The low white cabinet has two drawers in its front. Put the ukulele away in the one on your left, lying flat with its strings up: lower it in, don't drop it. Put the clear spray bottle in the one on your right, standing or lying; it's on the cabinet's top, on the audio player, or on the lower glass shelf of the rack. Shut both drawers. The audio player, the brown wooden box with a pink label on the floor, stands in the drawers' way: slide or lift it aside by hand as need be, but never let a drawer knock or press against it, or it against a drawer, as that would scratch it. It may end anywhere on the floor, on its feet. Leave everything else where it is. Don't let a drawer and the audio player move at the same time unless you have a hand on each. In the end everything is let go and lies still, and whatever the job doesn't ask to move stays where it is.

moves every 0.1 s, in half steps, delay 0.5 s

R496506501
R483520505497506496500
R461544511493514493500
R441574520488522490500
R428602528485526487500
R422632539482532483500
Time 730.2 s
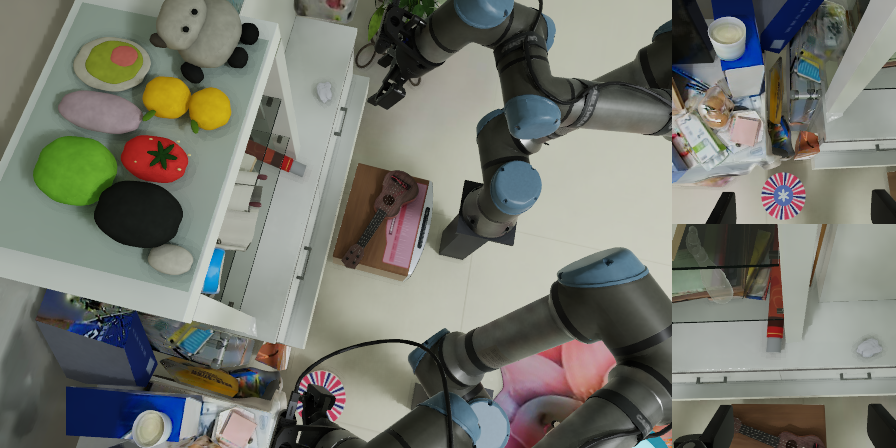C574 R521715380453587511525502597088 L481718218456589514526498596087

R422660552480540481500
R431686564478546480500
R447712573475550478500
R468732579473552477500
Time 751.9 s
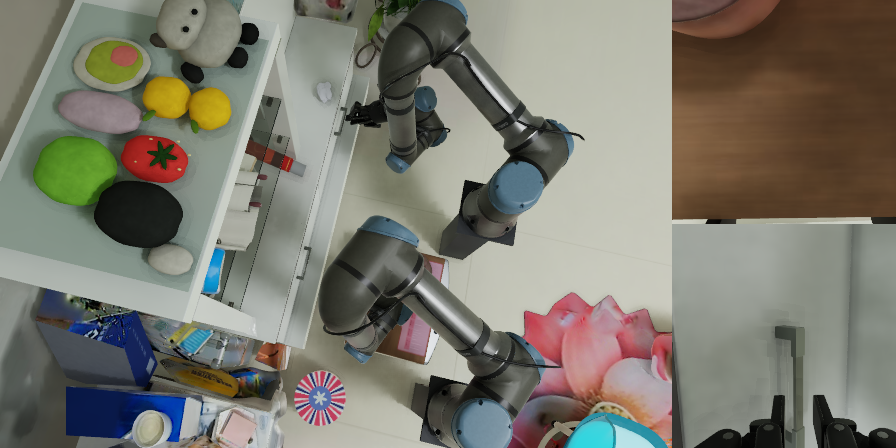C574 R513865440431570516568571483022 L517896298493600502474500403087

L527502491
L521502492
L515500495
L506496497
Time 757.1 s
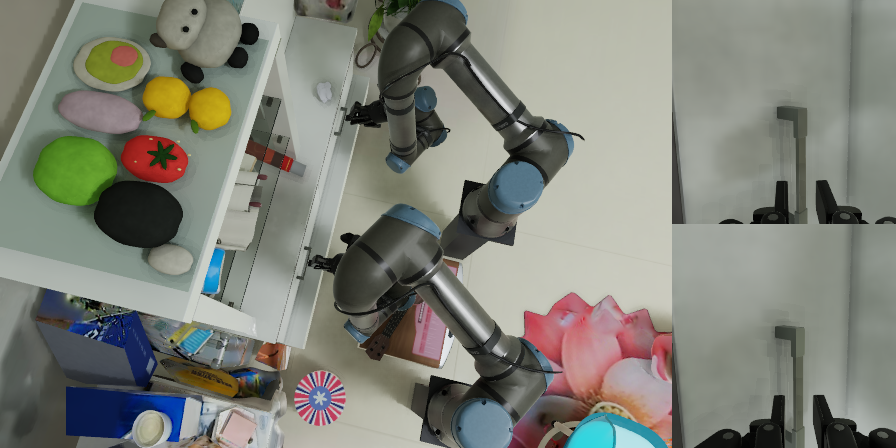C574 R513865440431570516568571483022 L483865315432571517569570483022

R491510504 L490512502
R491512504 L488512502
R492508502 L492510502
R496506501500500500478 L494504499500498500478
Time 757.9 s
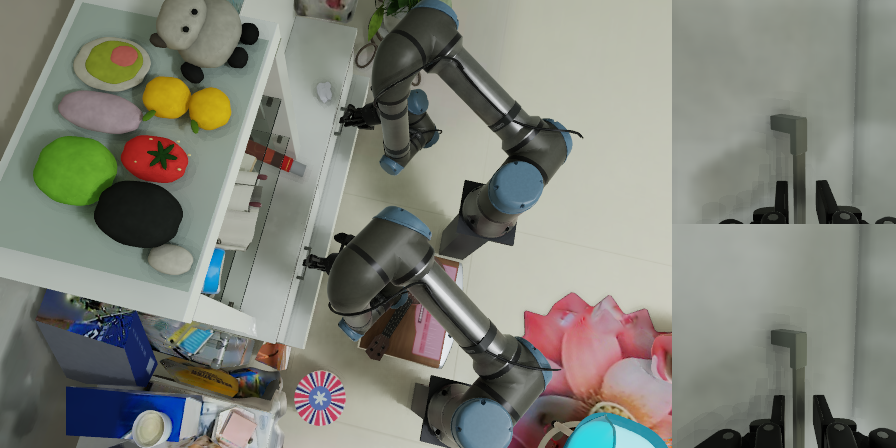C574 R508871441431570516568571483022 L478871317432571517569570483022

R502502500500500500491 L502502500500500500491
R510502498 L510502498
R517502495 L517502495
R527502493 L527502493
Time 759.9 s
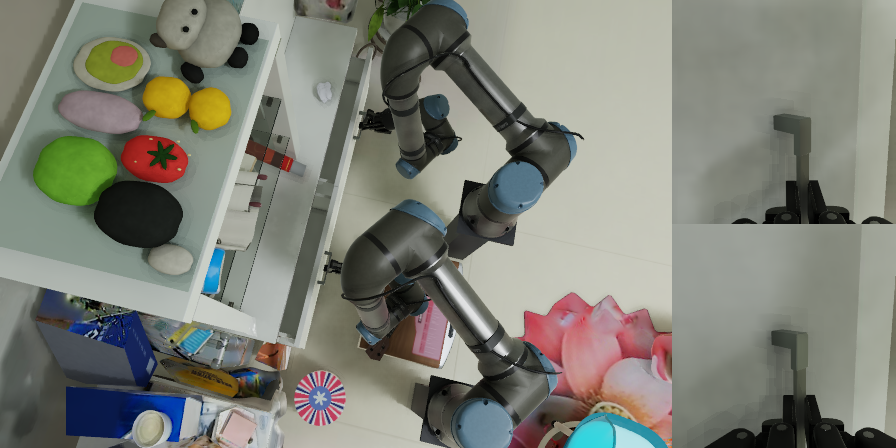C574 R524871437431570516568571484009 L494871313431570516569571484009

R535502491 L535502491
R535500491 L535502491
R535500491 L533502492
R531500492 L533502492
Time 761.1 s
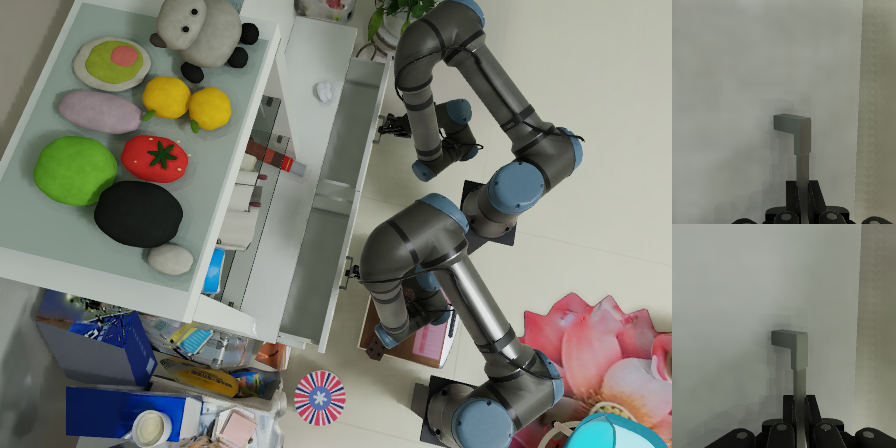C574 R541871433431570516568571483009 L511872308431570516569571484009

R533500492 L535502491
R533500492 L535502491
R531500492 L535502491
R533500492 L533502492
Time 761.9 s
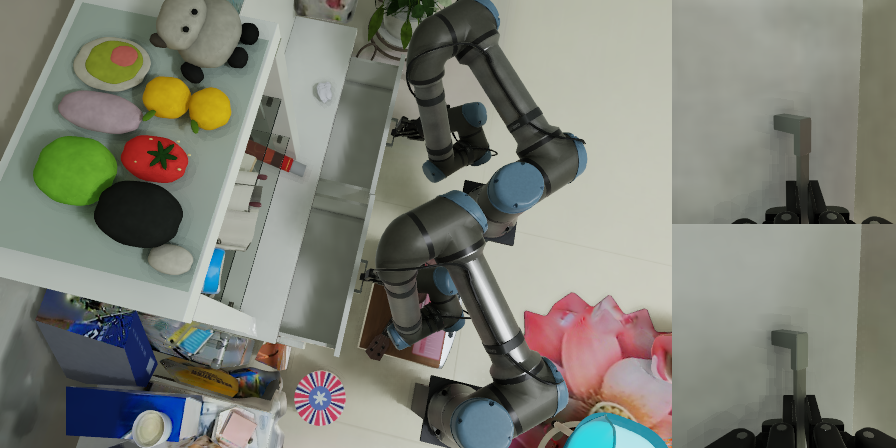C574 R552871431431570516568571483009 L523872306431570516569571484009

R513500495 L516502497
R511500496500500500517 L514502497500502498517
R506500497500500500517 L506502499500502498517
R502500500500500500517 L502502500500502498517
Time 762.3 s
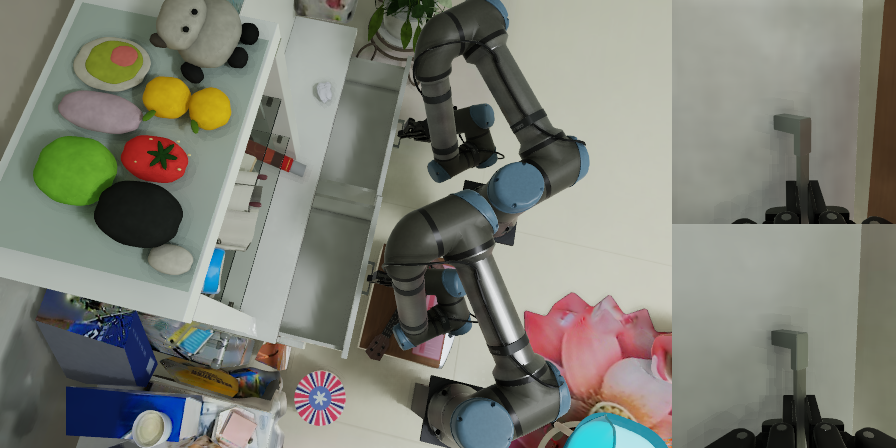C574 R557871429431570516568571483009 L528872304431570516569571484009

R502500500500500500507 L498498500500500500509
R510492498 L507490497
R518482497 L515482495
R518480497 L518480497
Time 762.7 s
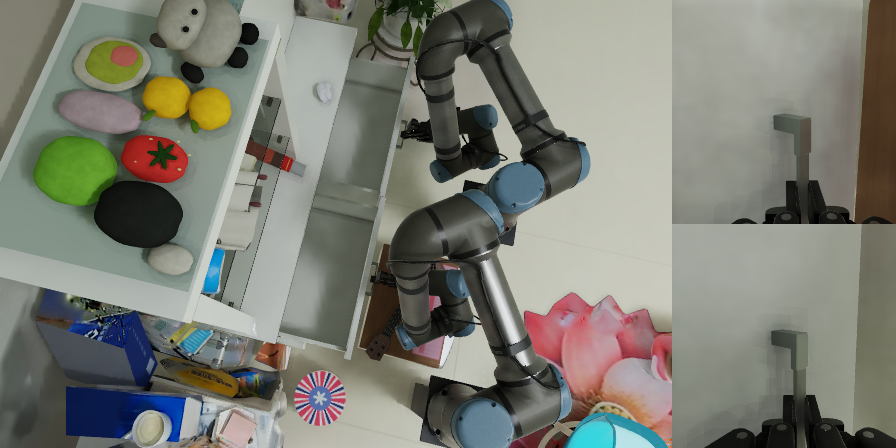C574 R559872429431570516568571483014 L531872304431571517569571484013

R516480497500500500540 L516480499502500502530
R518480497500500500540 L518478497502500502530
R522474498500500500540 L522472496502500500529
R522472498502500500540 L524472497500500500518
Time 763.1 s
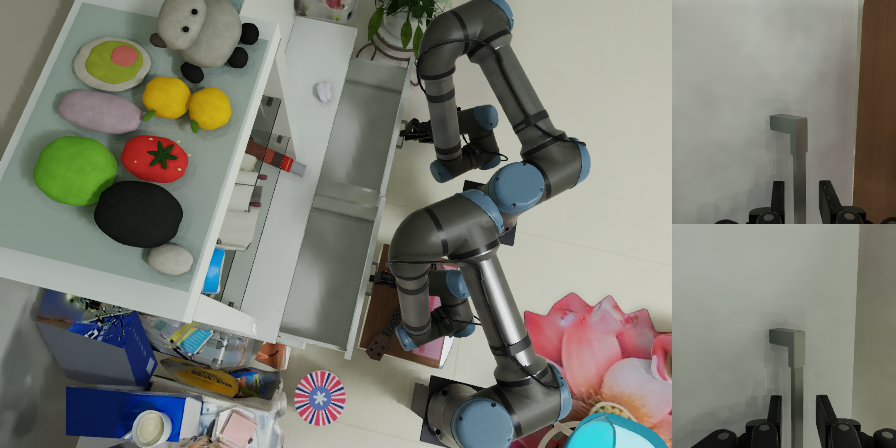C574 R560871428431570516568571483026 L532871303432571517569570483026

R516478499502500500533 L518480499500500500506
R510488498500500500519 L510488500
R502496502500500500506 L500494500
L498496502
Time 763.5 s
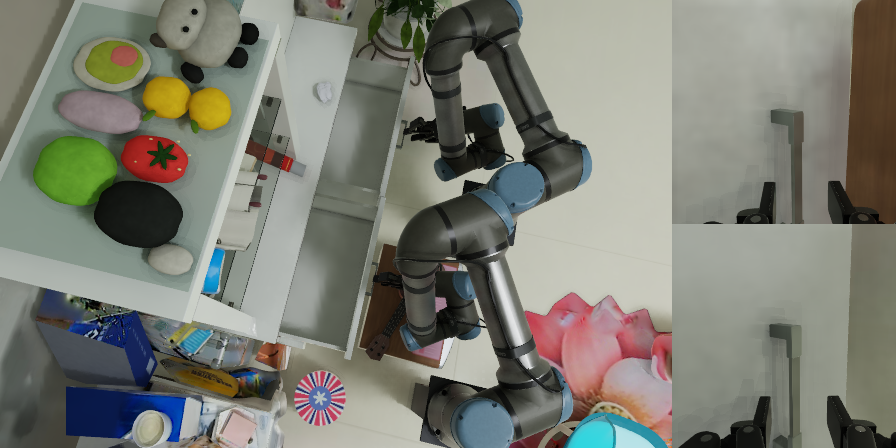C574 R564868427431571516569571483048 L535868302431571517569571483044

R498496502
R498496502
R498496502
hold
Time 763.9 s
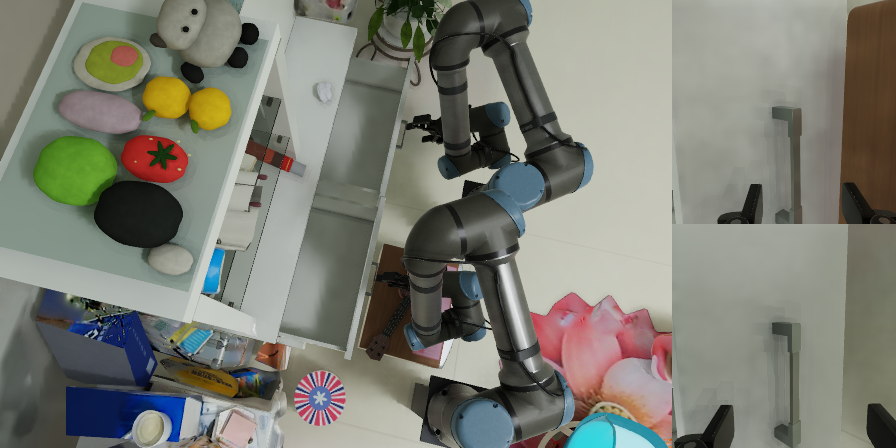C574 R566865427431571516569571483087 L538865302432571517569571483056

hold
hold
hold
L503502495495502493500
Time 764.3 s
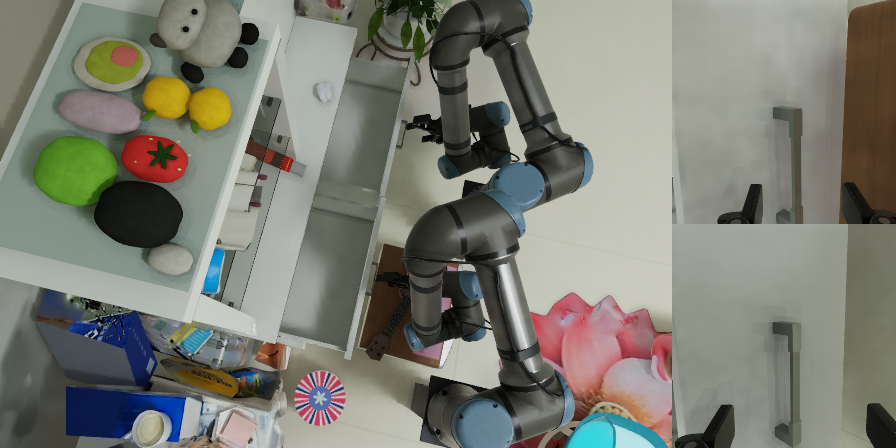C574 R566865427431571516569571483087 L538865302432571517569571483056

L509510484481510477500
L522516465465520458500
L539514450461526444500
L552506443469524445500
L547500456482516459500
L524500477492508479500
L507500495497502494500
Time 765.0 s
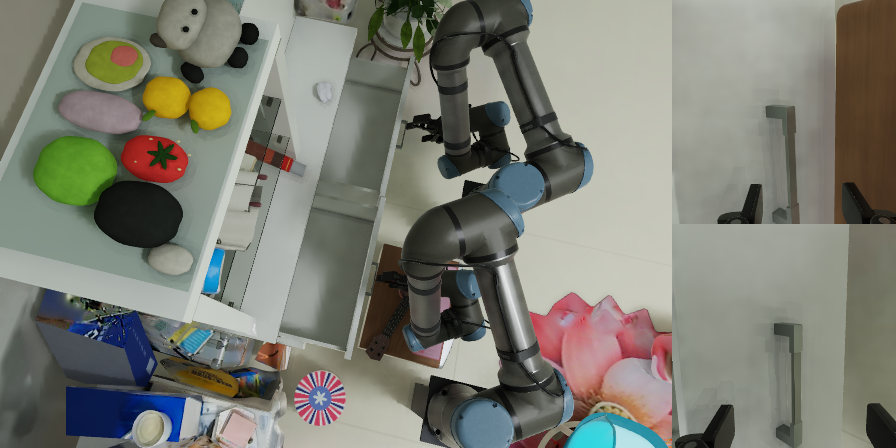C574 R566864427431571516569571483087 L539866301438577514574563476056

hold
hold
hold
hold
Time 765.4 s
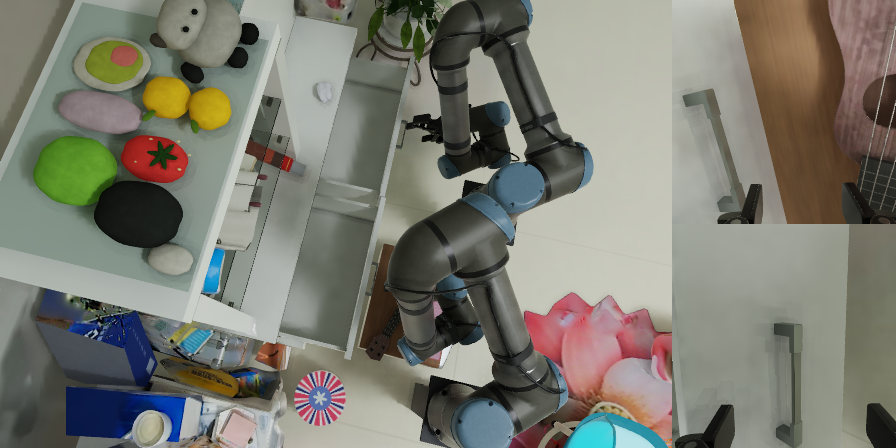C574 R566864427431571516569571483087 L546867292466594506584534457056

L510510490496504489500
L539524470487514462500
L567530457484522438500
L568518462491520441500
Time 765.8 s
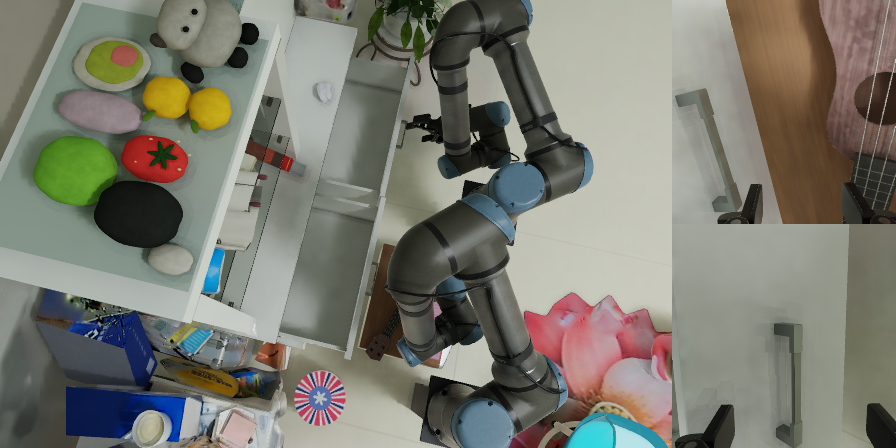C574 R566864427431571516569571483087 L547867292467594505584532457056

L539506480498510468500
L513500493500502490500
hold
hold
hold
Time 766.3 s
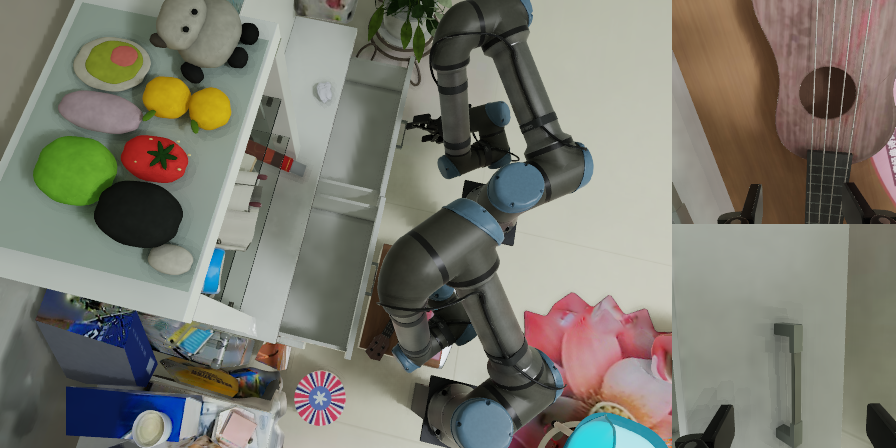C574 R566864427431571516569571483087 L554871287491600500585508448056

hold
L498512500
L498524500
L498534498
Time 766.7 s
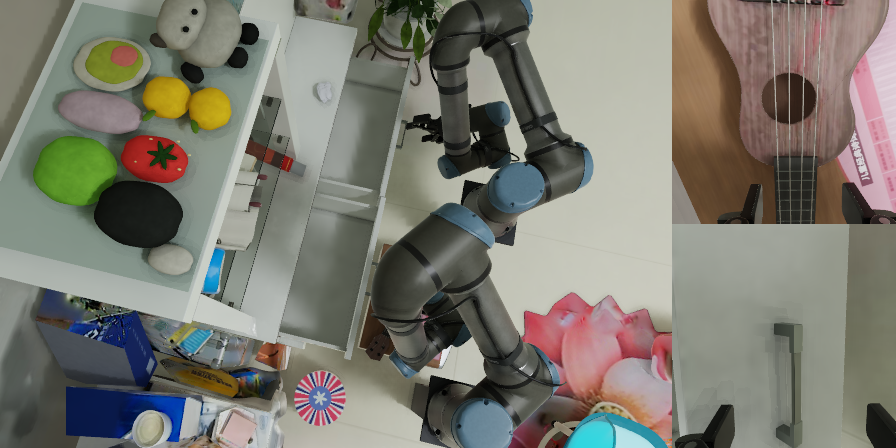C574 R566864427431571516569571483087 L558871285500600500584500445056

L500534498
L500534498
L500534498
L500534498
L500522498
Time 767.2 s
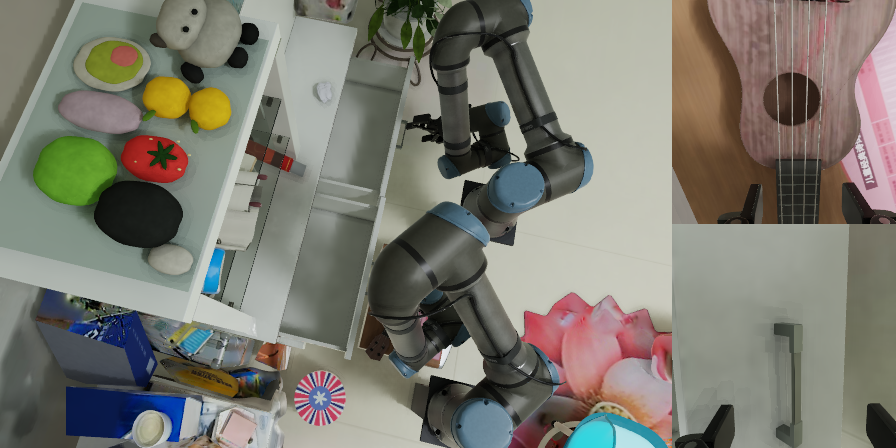C574 R566864427431571516569571483087 L557873285500600500584500446056

L500520500
L500518500
L502520500
L502510498500502500460
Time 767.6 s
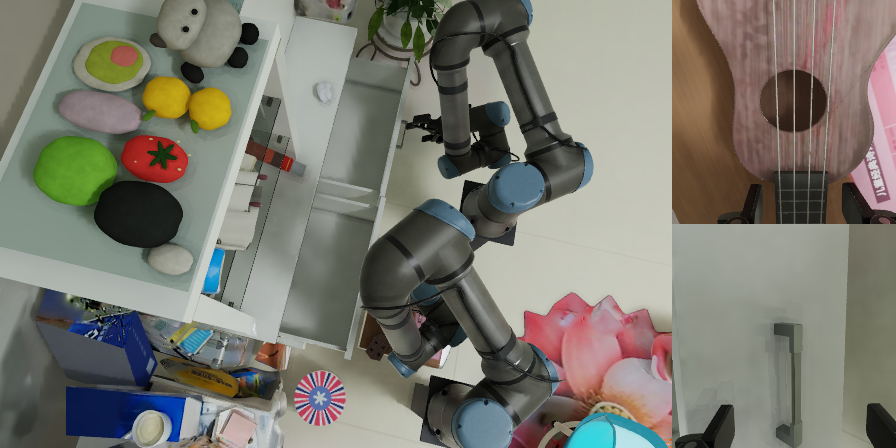C574 R566864427431571516569571483087 L557879285500600500584500446056

L502504498500502500460
L502502500500502500460
L502502498500500500460
L502502498500500500466
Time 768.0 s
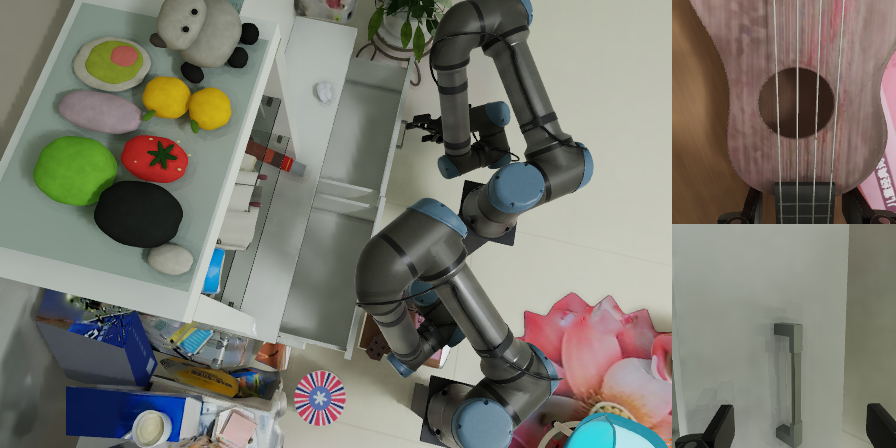C574 R566864427431571516569571483087 L557883285500600500584500446056

L502502498500500500466
L502502498498500498466
hold
hold
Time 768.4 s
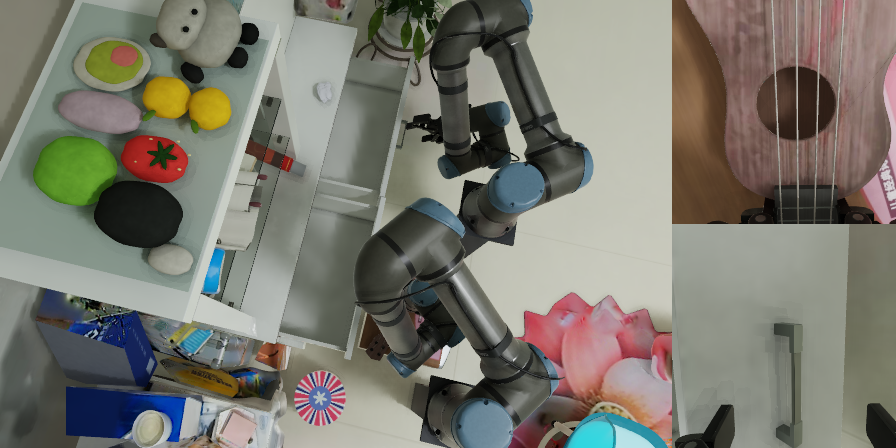C574 R566864427431571516569571483087 L557884285500600500583500445034

hold
hold
hold
L502500498
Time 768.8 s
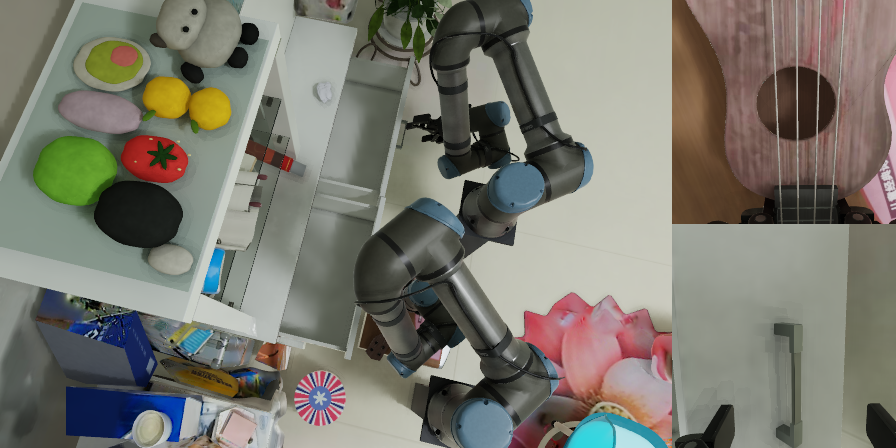C574 R566864427431571516569571483087 L557884285500600500584500445033

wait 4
L502496500
L502490500
L502478500
L500470500
L500466500
L500466500
L502466498
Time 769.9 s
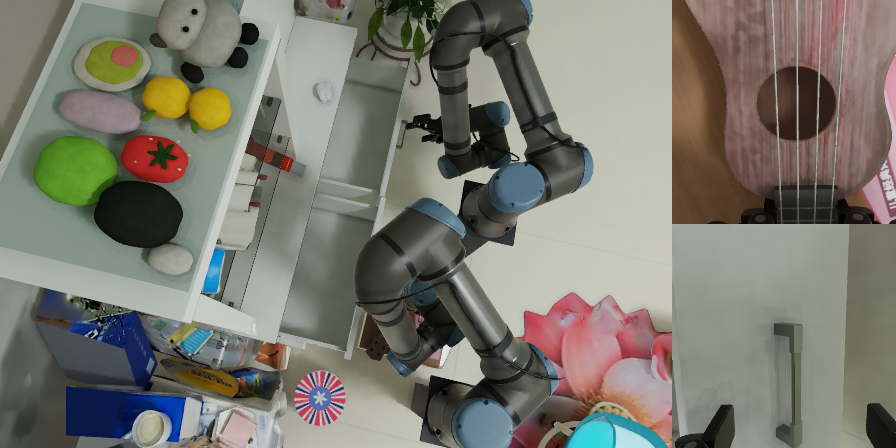C574 R566864427431571516569571483087 L557883285501600500584499445033

L500478500
L500490500
hold
hold
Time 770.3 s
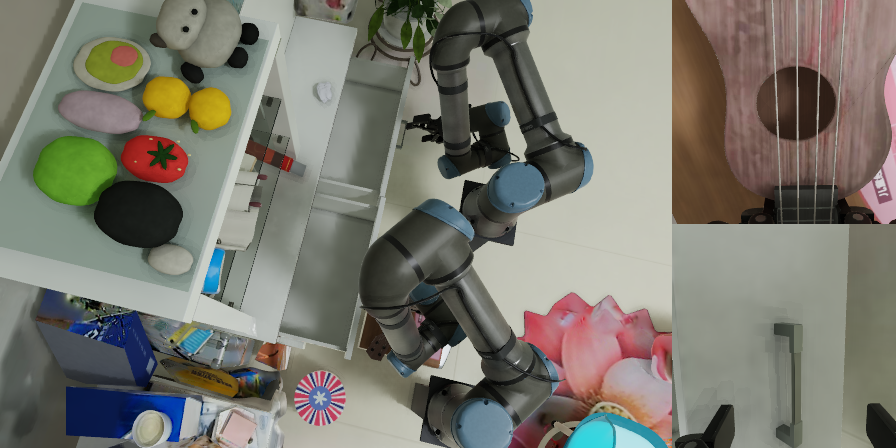C574 R566864427431571516569571483087 L557879285501600500584499445033

hold
L497492505
L485474515503498504490
L471446528503496506490
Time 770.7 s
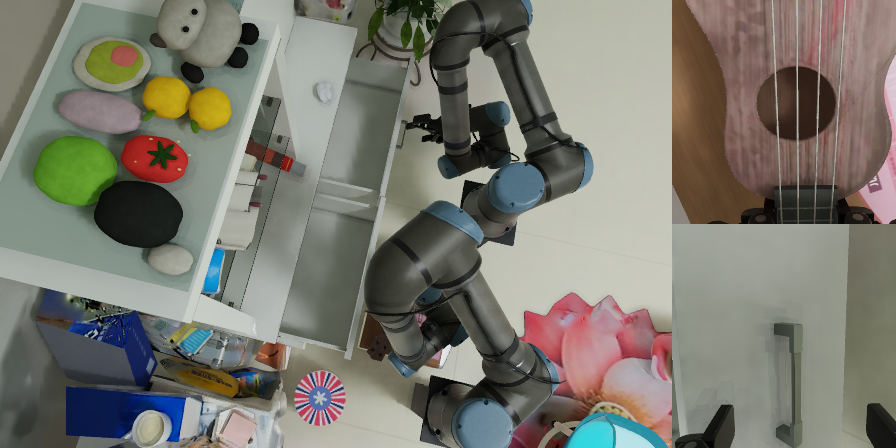C574 R566864427431571516569571483087 L557875285501600500584499445033

L460420538503494507490
L459402539503492507490
L460394536505492507490
L469398528505492507490
L477414519503494506490
L486442511
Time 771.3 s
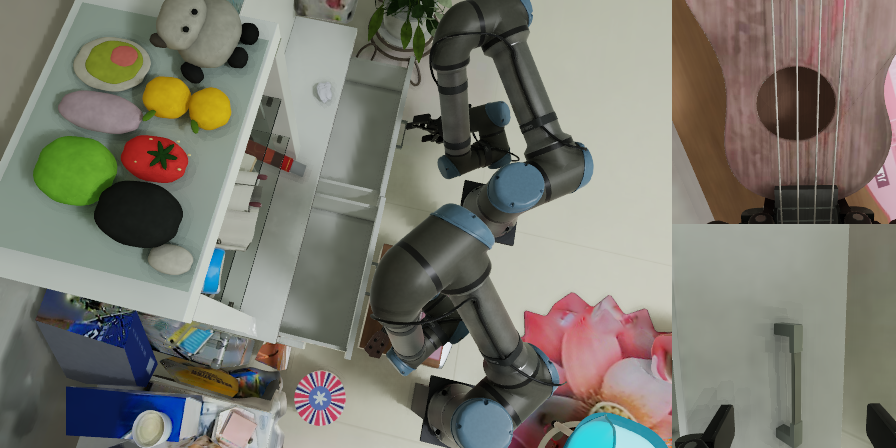C574 R566864427431571516569571483087 L554869288499600501584502446033

L493474505
L498494502
hold
hold
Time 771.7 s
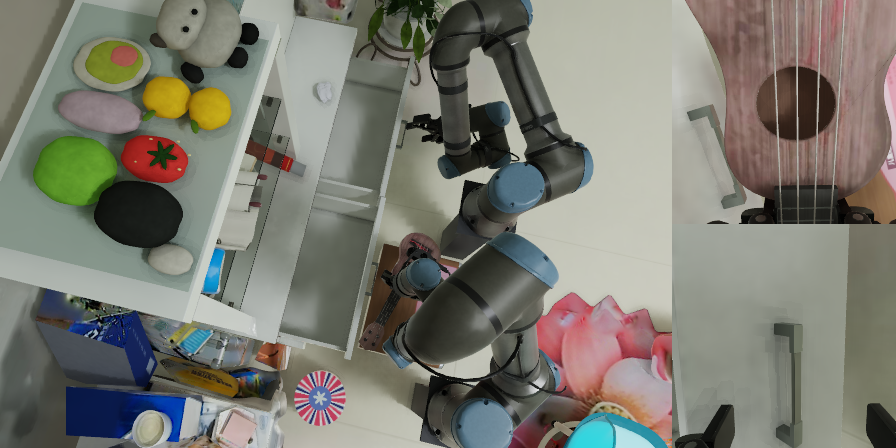C574 R566864427431571516569571483087 L548851294494600503587507450033

hold
L450494528505490505490
L336476580517470515490
L227456614527452525490
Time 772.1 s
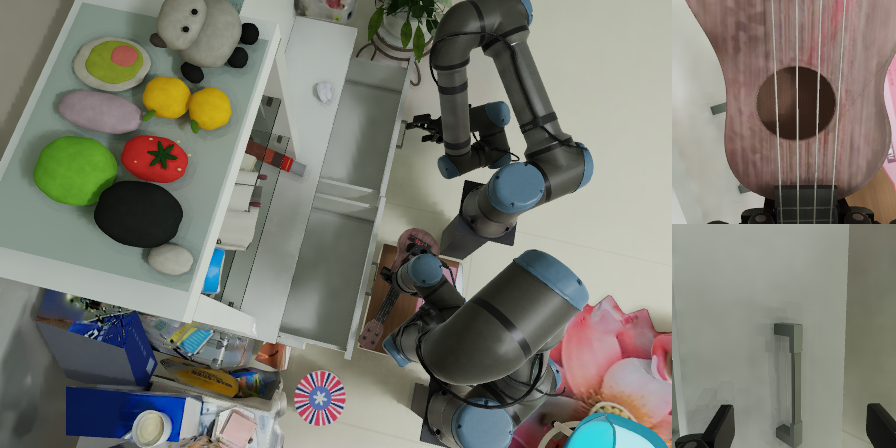C574 R566864427431571516569571483087 L546846295493600504587508451033

L293464576520464519490
L355472540512476512490
L447490510505490503490
L455490511503492504490
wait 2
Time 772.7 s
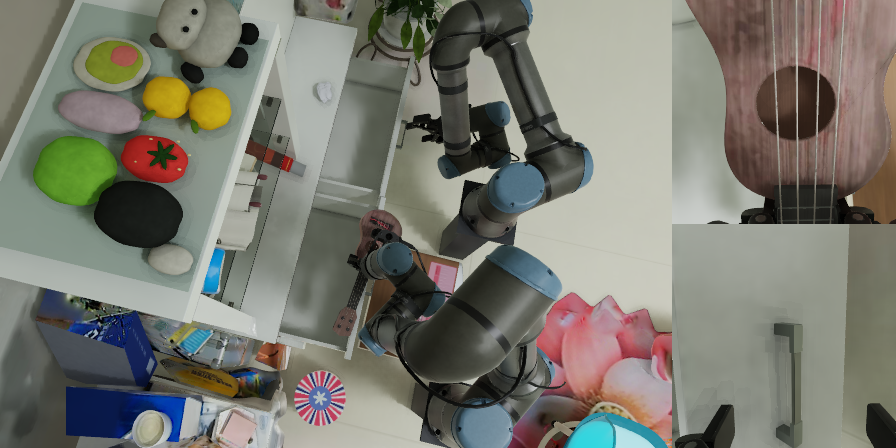C574 R566864427431571516569571483087 L516841308482598512593521470033

hold
hold
L494518503500500498490
L483564509494500491490
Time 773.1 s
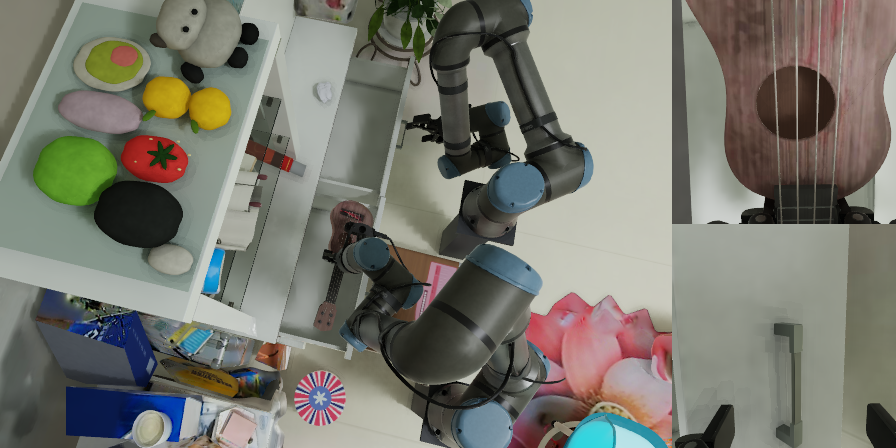C574 R566864427431571516569571483087 L504838312478597514594525478033

L470626514488500480490
L468678512483498473490
L476700505482498471490
L491688496485498472490
L498630492490500480490
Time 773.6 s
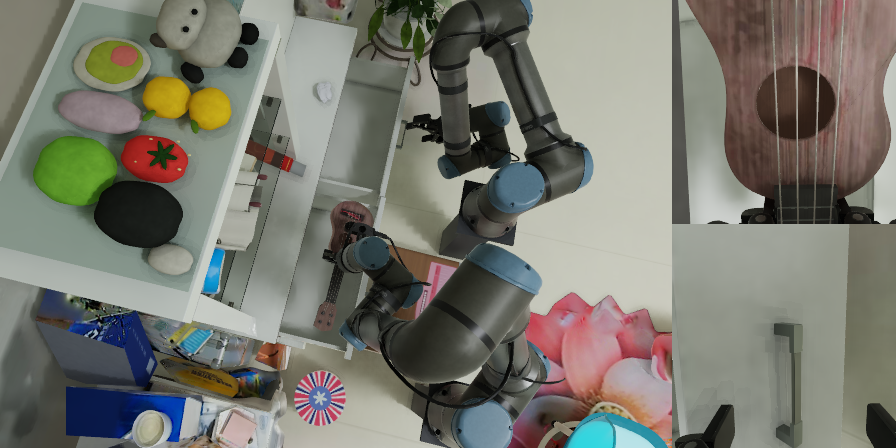C574 R566864427431571516569571483087 L504840312479597513594524477033

L502564491496500491490
L501516496
hold
hold
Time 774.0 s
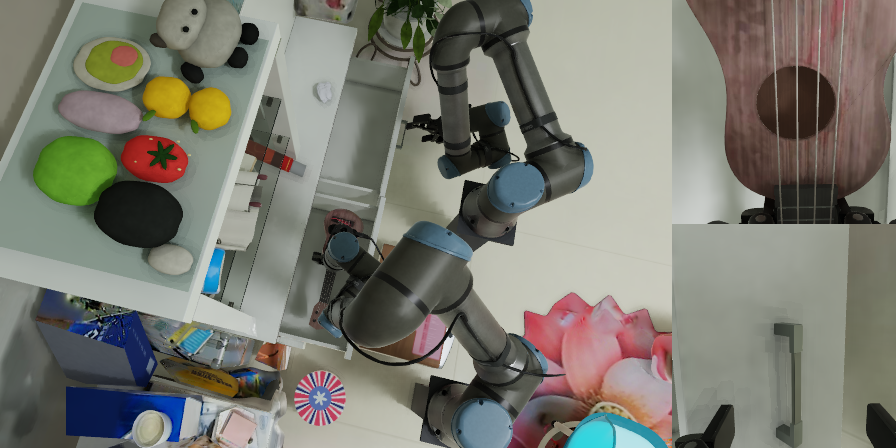C574 R566864427431571516569571483087 L499870314494600503597507477033

hold
L502514498
L502526498
L500534500
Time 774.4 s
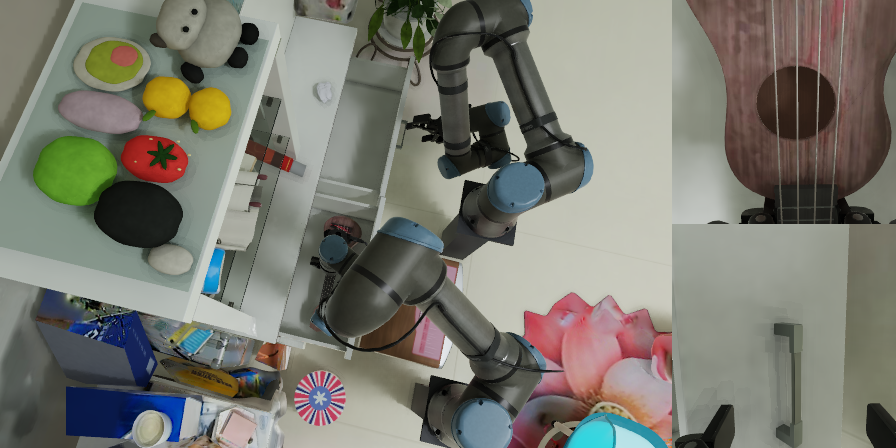C574 R566864427431571516569571483087 L499882313500600501597500477033

L498534500
L498532500
L500526500
L500520500
L498516500
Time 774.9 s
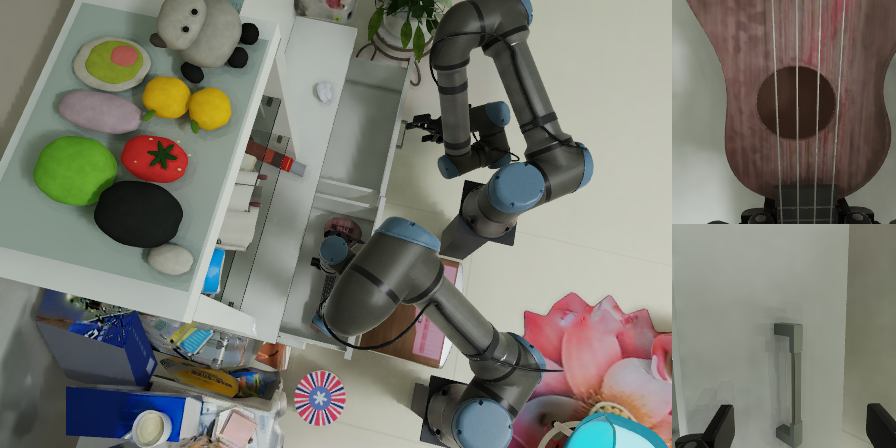C574 R566864427431571516569571483087 L499885313500600500597500477033

L498514500
L498510500
L500508500
L500504500500500500520
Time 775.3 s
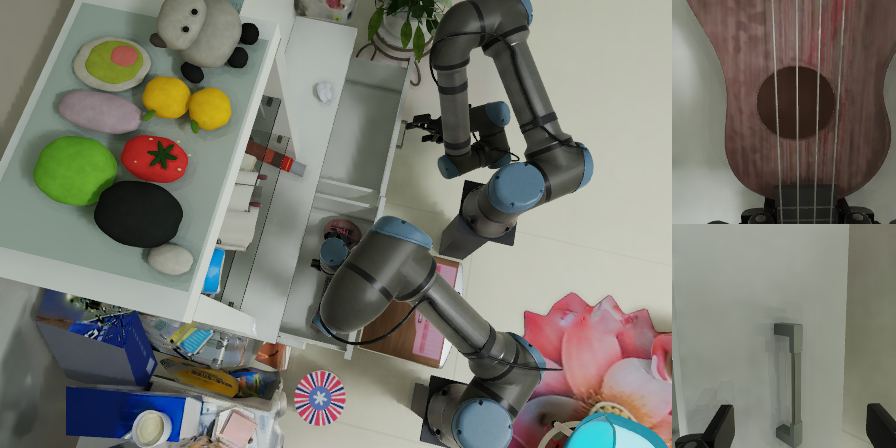C574 R566864427431571516569571483087 L499890313500600500597500477033

L500502500500500500520
L500500502500500500520
L500500502500500500516
L500500500
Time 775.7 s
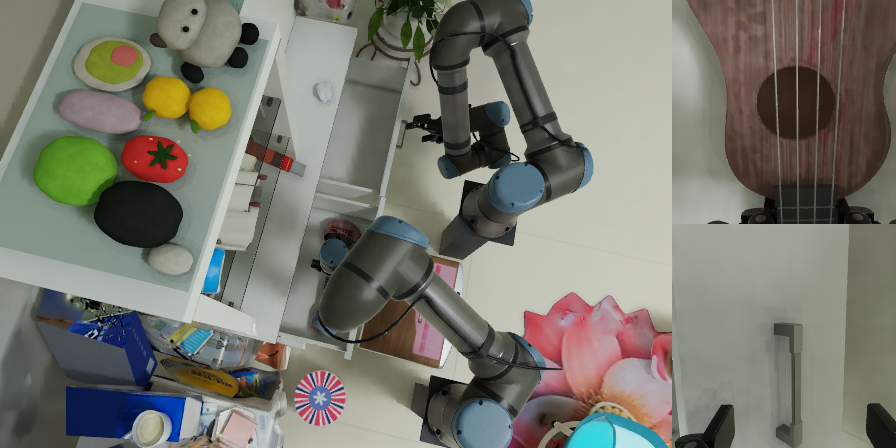C574 R566864427431571516569571483087 L499892313500600500597500477033

L500500500
hold
hold
hold
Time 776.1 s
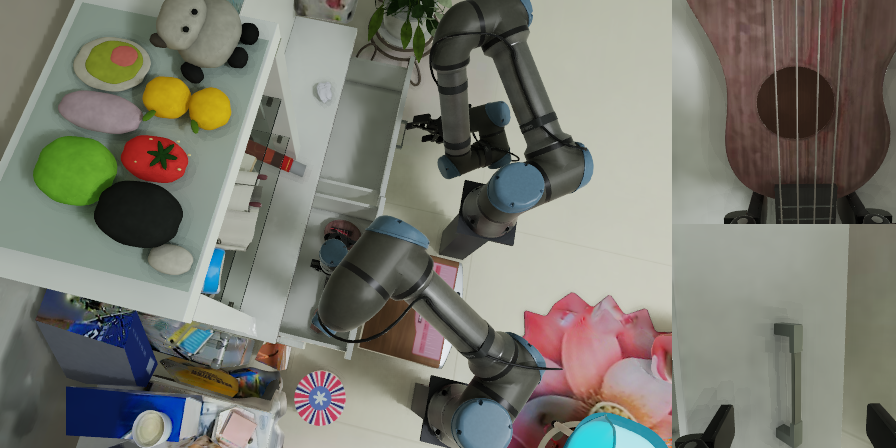C574 R566864427431571516569571483087 L499893313500600500597500477051

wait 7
L500494500
L500486500
L500476500
L498468500
L498464500
L500464500
L500464500
L500466500
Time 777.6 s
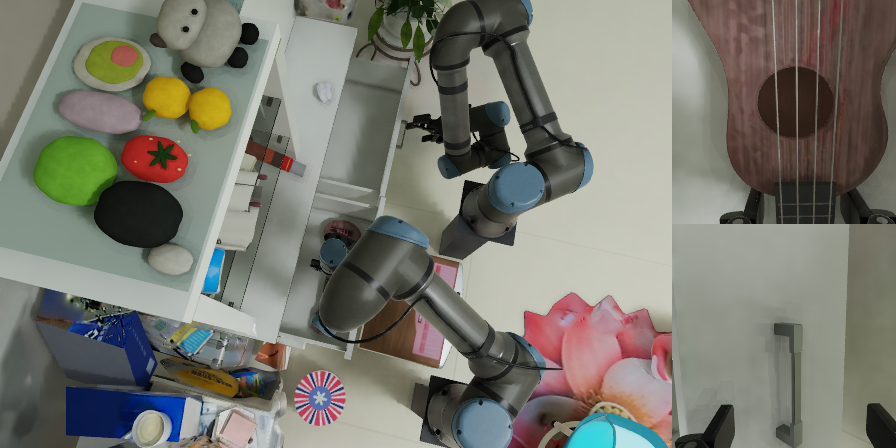C574 R566864427431571516569571483087 L499892313500600500597500477054

L498472500
L500484500
L500494500
hold
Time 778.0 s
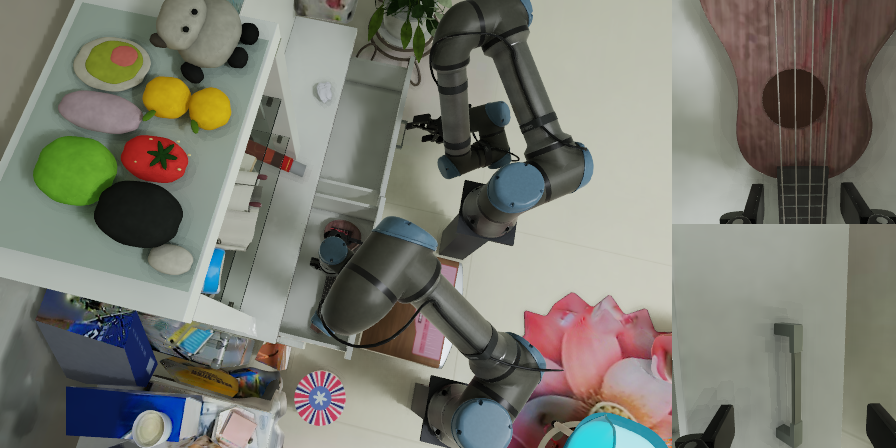C574 R566864427431571516569571483087 L499886313500600500597500476054

hold
hold
L496478503503500506500
L489424504510502519500
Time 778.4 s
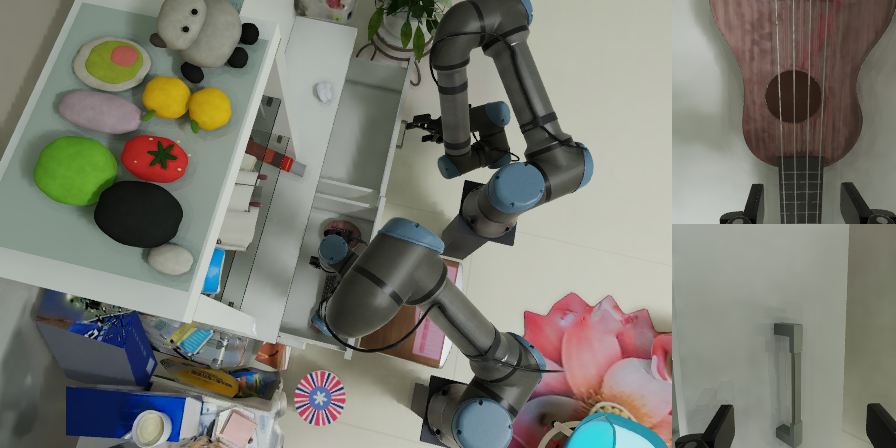C574 R566864427431571516569571483087 L499882313500600500597500476054

L484354503517504535500
L489302496524504548500
L499286486527504554500
L510308478526502548500
L513368481519502533500
L508438490509500515500
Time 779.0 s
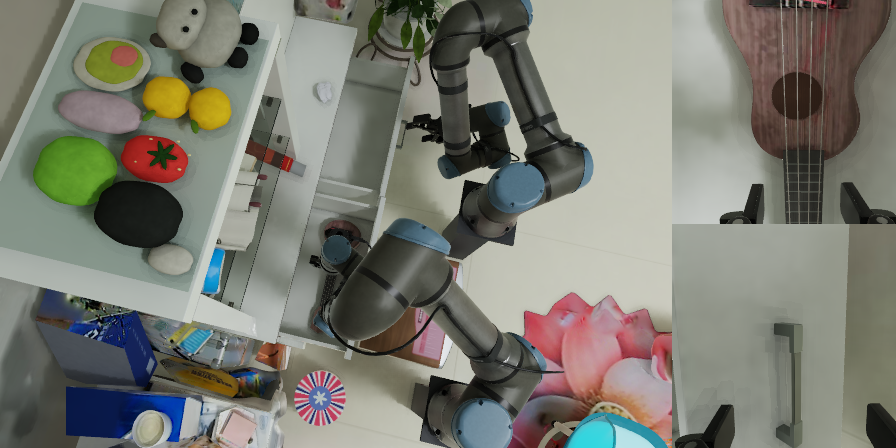C574 R566864427431571516569571483087 L498874313494600504597507476054

L502486498
hold
hold
hold
